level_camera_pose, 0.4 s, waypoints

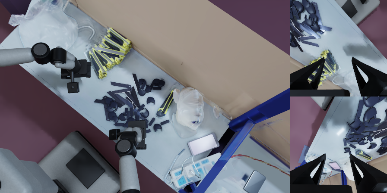R -17 1264 148, 21 98 1, 0 -1 100, 68. L -279 1243 404, 8 99 -9, -100 7 -6, 76. Camera 1368, 0 97 24, 100 0 0
R496816287521598501500499600068 L430811351508599491400507494076

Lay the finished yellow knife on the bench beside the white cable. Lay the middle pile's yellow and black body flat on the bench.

R500817295526596507477500597068 L435811358510599490404507471068
